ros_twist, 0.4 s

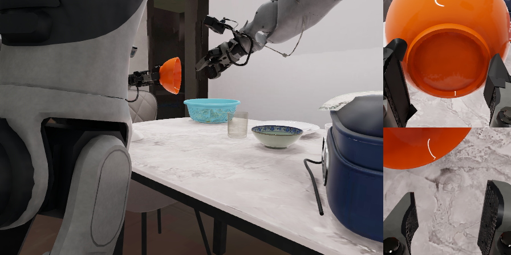R 381 -105 234, 12 87 -49, 93 -28 -26, 45. L 365 35 217, 17 -97 17, -98 -17 1, 51. Camera -469 -392 222, 92 35 -18, 36 -93 0

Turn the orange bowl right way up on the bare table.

right_twist: {linear: {x: -0.102, y: 0.102, z: 0.024}, angular: {x: 0.78, y: -0.10, z: -0.01}}
right_gripper: {position: 0.042}
left_twist: {linear: {x: 0.002, y: 0.009, z: 0.004}, angular: {x: -0.06, y: -0.02, z: -0.01}}
left_gripper: {position: 0.032}
